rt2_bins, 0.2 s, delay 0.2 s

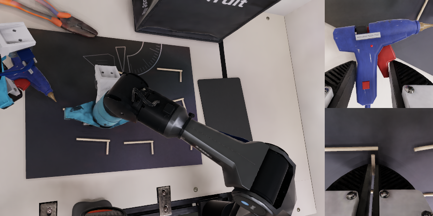R 258 24 18, -2 -1 -100, -1 -100 1, 3. L 339 211 61, -1 -39 -92, -89 -42 19, 45. Camera 153 195 720, 17 -44 -88, -9 -90 43

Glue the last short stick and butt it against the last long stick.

0 131 127 127 127 128 128 255 128 128 128 128 128 128 255
